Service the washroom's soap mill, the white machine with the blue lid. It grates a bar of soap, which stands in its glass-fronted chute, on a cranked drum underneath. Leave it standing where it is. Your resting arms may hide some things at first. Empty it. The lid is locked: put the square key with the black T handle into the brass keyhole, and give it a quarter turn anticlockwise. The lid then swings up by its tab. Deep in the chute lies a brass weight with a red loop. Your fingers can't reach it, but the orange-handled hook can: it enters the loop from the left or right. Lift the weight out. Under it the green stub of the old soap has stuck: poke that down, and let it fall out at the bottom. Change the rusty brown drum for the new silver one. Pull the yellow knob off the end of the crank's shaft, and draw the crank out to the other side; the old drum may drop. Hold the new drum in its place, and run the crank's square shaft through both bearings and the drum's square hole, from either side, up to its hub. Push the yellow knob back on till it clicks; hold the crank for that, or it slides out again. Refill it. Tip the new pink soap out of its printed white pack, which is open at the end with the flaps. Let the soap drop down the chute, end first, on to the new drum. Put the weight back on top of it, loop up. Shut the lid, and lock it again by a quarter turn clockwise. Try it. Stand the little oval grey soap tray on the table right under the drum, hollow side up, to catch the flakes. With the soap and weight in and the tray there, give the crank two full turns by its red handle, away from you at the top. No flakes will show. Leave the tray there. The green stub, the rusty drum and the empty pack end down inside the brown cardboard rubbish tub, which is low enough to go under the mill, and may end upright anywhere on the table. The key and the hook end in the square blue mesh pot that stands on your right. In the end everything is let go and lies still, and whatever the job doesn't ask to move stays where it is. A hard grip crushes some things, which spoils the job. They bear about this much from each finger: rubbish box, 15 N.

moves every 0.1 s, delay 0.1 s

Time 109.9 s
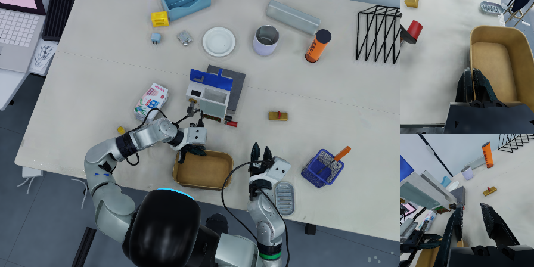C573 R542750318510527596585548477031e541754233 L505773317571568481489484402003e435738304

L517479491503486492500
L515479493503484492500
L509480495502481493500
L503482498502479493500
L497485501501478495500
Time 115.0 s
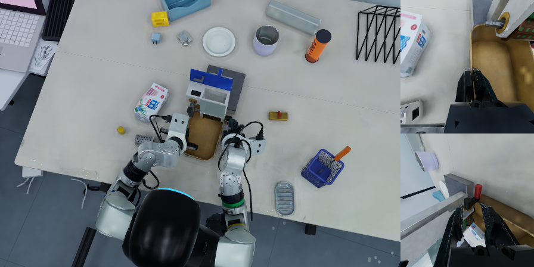C573 R523763337503569573480572433031e524758266 L489777339525572565596492473003e445757287

R498497502
R498497502
R498498501
R499499501
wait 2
R499502505
R499504509501499500500
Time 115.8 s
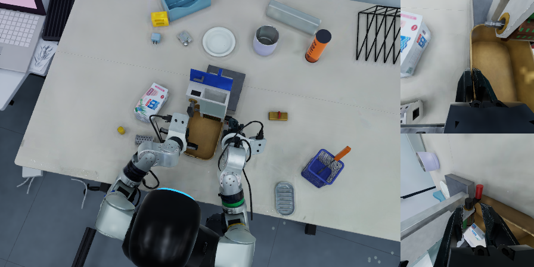C573 R523763338503568573480572434031e524758266 L489777340525572565596492473003e445757287

R499505510
R498504506
R499503505501500500500
R499503506
R499504507
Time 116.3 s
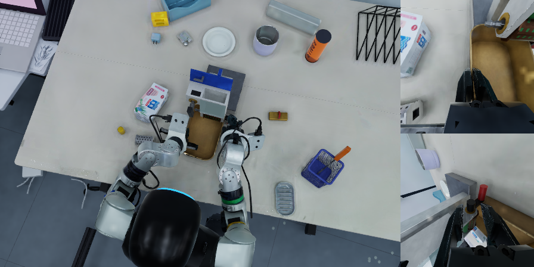C573 R522765341503567574482573434031e524757268 L489777340525572565596492473003e445757287

R499504508501499501500
R499503506
R500501504501500501494e494500500
R500500502501500501494e494501500
R501499501501500500489
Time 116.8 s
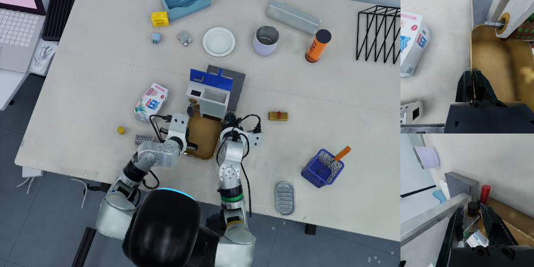C573 R522766343503566575482574435027e523757268 L489777340525572565596492473003e445757287

R500500500500500500489
R500500500500500500489
R499500500500500500490
R499499500500500500491
R499499500500500500494
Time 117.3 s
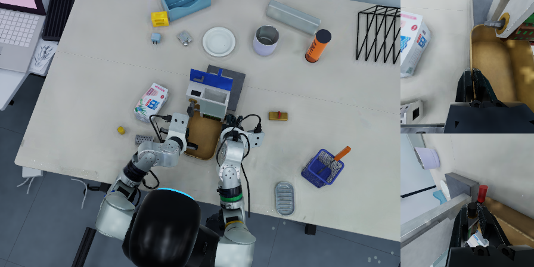C573 R522766343503567575482574435016e522757268 L489777340525572565596492473003e445757287

R499499500500500500494
R499499500500500500504
hold
hold
hold
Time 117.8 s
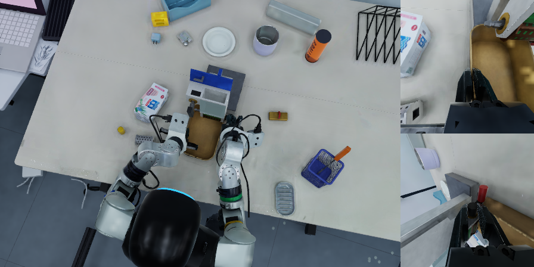C573 R522766343503567575482574435016e522757268 L489777340525572565596492473003e445757287

R505500499
R510500498
R517500495
R523500494
R526500493
R526500493e507502493
R527500493e505502493
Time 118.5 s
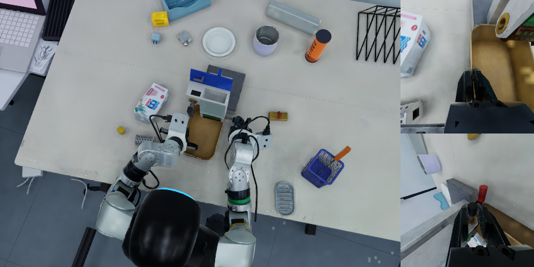C573 R529766341502567575483574435016e526757266 L489777340525572565596492473003e445757287

R527500493
R521500494
R518500495
R517500496e499501498
R517500496e496501499
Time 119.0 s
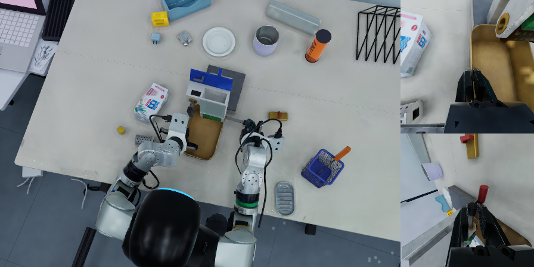C573 R536766339502567575482574435016e529758265 L489777340525572565596492473003e445757287

R515501496
R514501496
R513501497
R514502497
R514502496e497500501
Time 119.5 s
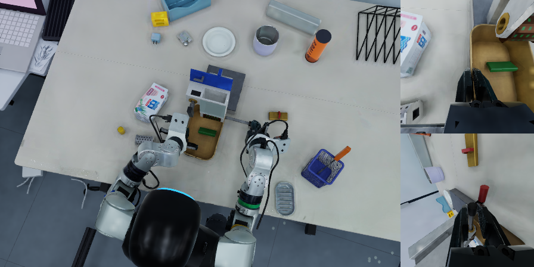C573 R540766338502566575483574435016e528758265 L489777340525572565596492473003e445757287

R510501497e495501501
R508501498
R505500499
R504501499
R504501499
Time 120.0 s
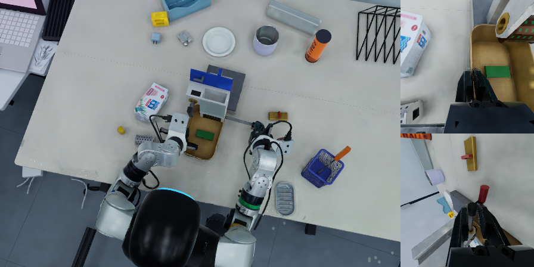C573 R542766338502566575482574435016e527758265 L489777340525572565596492473003e445757287

R504501499
R503501500
hold
hold
hold
hold
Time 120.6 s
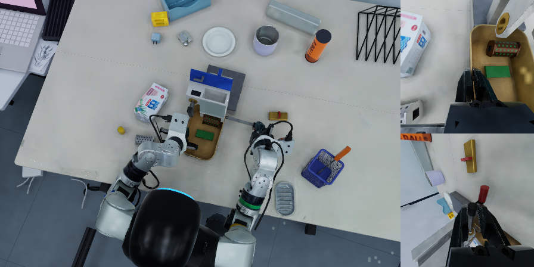C573 R543766338502566575482574435016e527758265 L489777340525572565596492473003e445757287

hold
hold
hold
L503499488500507500500
L506497476500514500500
L510498464499523500500
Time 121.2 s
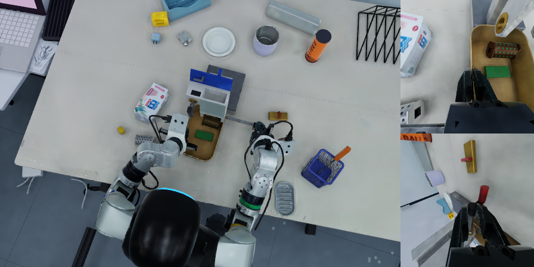C573 R543766338502566575482574435016e527758265 L489777339525571566596492472003e444757287

L513499458499529499500
L513499460499531499500
L513500463499532499500
L512500470499530499500
L509501476499529499500
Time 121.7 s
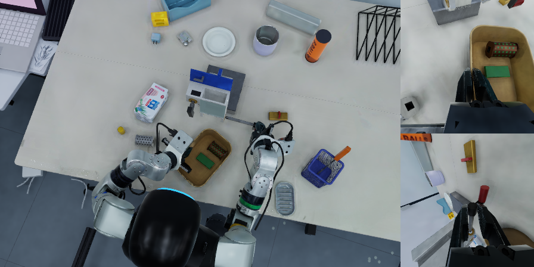C573 R543766338502566575482574435016e527758265 L493776324549571550577493436003e435755286

L507501484499526499500
L507500488499525499500
L509500492499524499500
L509501495499523499500
L510501497499522499500
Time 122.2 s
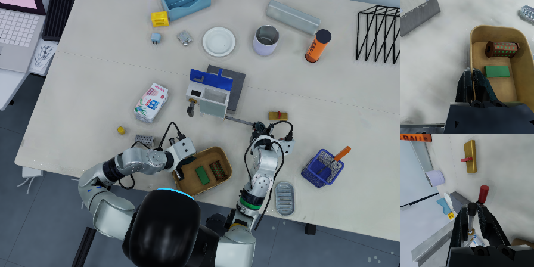C573 R543766338503566575482574435016e527758265 L496776316565572525543492410003e428748291

L511501498499523500500
L518501497499525500500
L522503495499526500500
L529504489499524500500
L534503485499522500500
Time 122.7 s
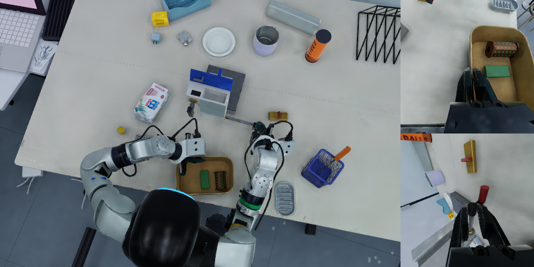C573 R543766338503566575482574435016e527758265 L505776313570572495501492400003e432741301

L530504486500516500500
L523505490500511501500
L511504496500504501522
L505501501500501500522
L500501504500499500513
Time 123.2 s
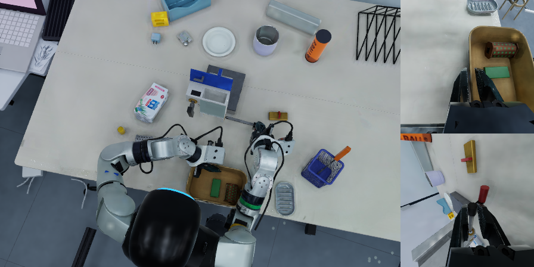C573 R543766338503566575482574435016e527758265 L516777306567571479480491403012e443740306

L500500504
L500499504
L500499504
L500499504
L500499503
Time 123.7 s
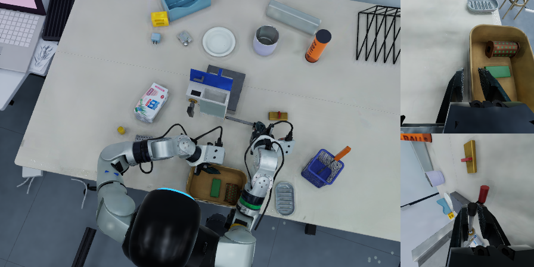C573 R543766338503566575482574435016e527758265 L516777307567572479480491402025e443740306

hold
hold
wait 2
L496487501
L491473503
L486459497499498497532
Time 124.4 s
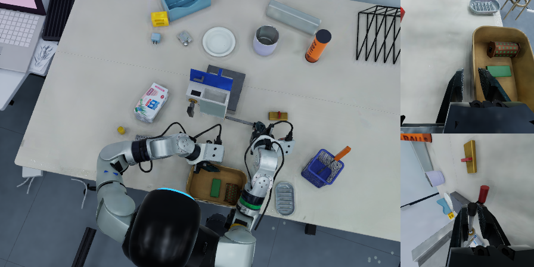C573 R543766338503566575482574435016e527758265 L515776308567571481481492402025e443740306

L485452491498496494532
L477448486498491490518
L469447483497488487500
L454458491498487488500
L446468501500489489500
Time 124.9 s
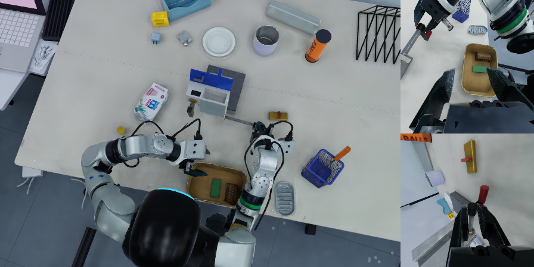C573 R543766338503566575482574435016e527758265 L504755306577563489494490401057e430736302

L444484513503492493500
L448492520505495494500
L448506531508498499500
L445517538508499504500
L446528540508503511500
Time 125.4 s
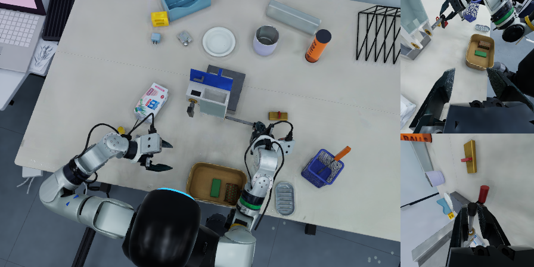C573 R543766338503566575482574435016e527758265 L481753310582557496504488401057e410731283

L448536538507505515500
L459537530504506518500
L467536522502507519500
L477531514500507518500
L482529511500507518500
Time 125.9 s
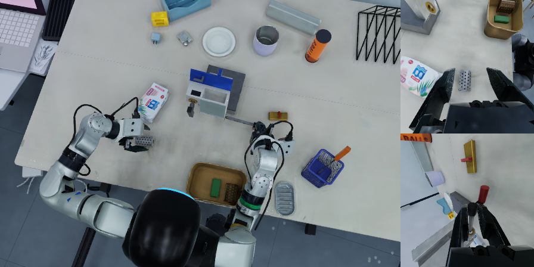C573 R543766338503566575482574435016e527758265 L461766327568574498496500400057e411730286

L489519504499505512500
L493511500498502506500
L496505498
L498502500
hold
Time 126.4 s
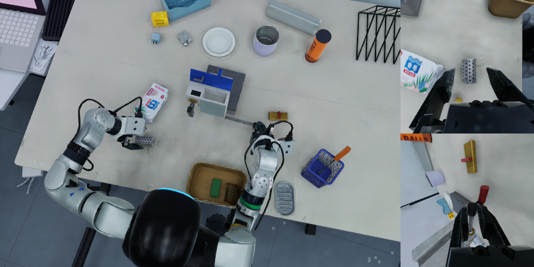C573 R543766338503566575482574435016e527758265 L458772329558581494491499400057e413730289

hold
hold
hold
L500507501502500501500
L500512501503500501500
L500515501504500501500
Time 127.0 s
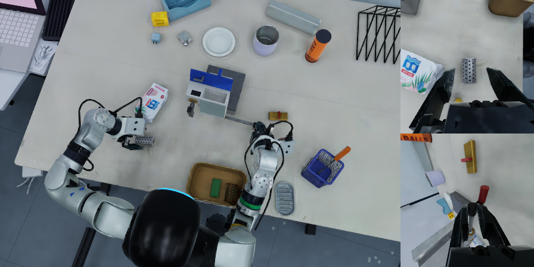C573 R543766338503566575482574435016e527758265 L458773329557582494491500400057e413731289

L500513501
L501511501
L501510500
L502509500
L502508500
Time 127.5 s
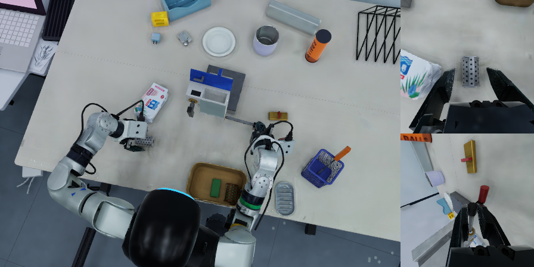C573 R543766338503566575482574435016e527758265 L458778329557582496491502400057e414733289

L502509500
L502506500
L501503500501500501461
L501501501501500501461
L501501500500500500475
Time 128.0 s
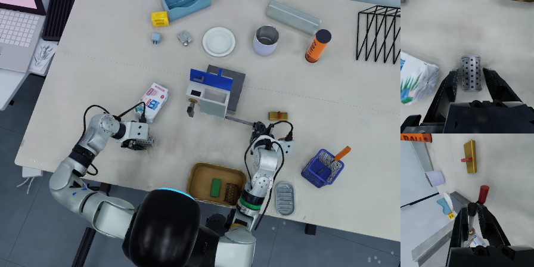C573 R543766338503566575482574435016e527758265 L459781329556583497491502400037e415735289

L500500500500500500487
L500500500500500500487
L500501500500500500487
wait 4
R500500499496500501500 L502486501501500500490
R500500499492500503500 L504471502503500499490
R500501499489500503500 L521473506514503496490
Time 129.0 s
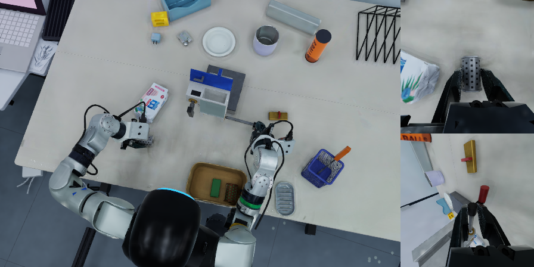C573 R543766338502568573481572433016e527758266 L459779329555583497491503400031e415734289

R500503498488500504500 L536483511525506492490
R501503498492500503500 L542492511532507492490
R501503498496500502500e493498507 L540492510534507492490
R500502499e491499504 L539491507535506492490
L538490505535506492490
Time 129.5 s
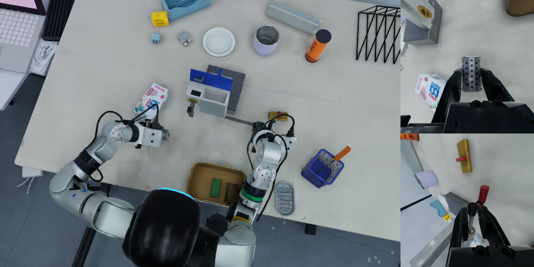C573 R543766337498576565479564426016e528755270 L473774333564573524487541410031e415737287

R503501499 L537489502535505493490
L537488501535505493490e512522491
L538489499534505493490e515524491
L538488500535504494490
Re493499503 L535489500532503495490
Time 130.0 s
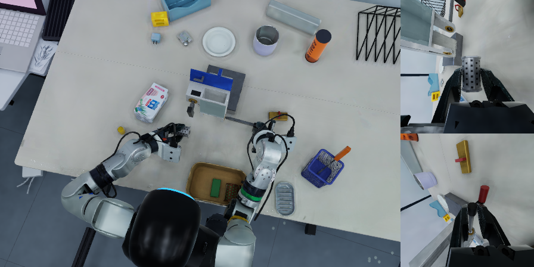C573 R543766337499576565479563425016e527755271 L489770335573544551491581442031e420746283

Re492499504 L533491500528503496490
L530492500525502497490
L530493500523502497490
L529493500522502497490
L529493501521502497490
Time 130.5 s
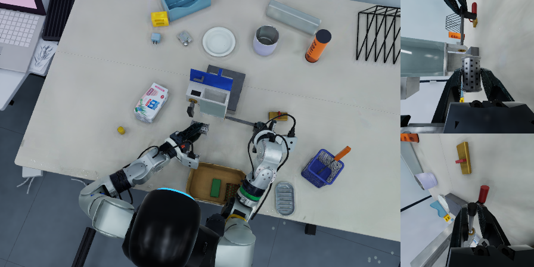C573 R544766337499576565478563426016e525755272 L502767337576519562496597475031e428753283

L519496499514501499490
L510497498507501500490
L504497497
L504496496
L505495496
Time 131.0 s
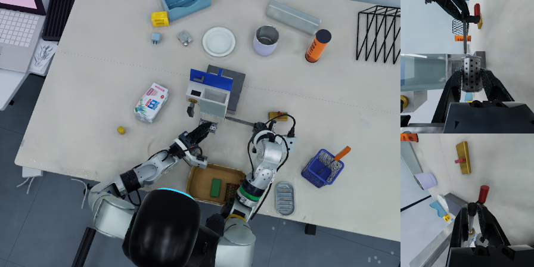C573 R544766337499576565478563425016e525755272 L508766338576507564497600493031e434755285

L505495496
L504496497
L502496498
L502497499
L501498499
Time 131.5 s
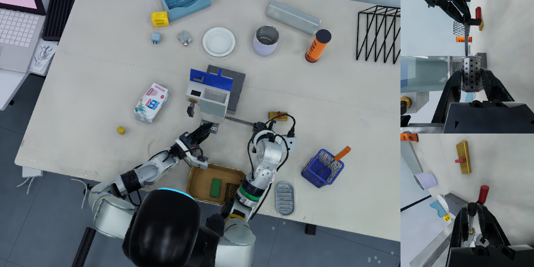C573 R543766337499576565478563426016e525755272 L509765337577506563498600494031e434755285

hold
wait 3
L500500502
L500500505501500500490
L500500504
L499501503
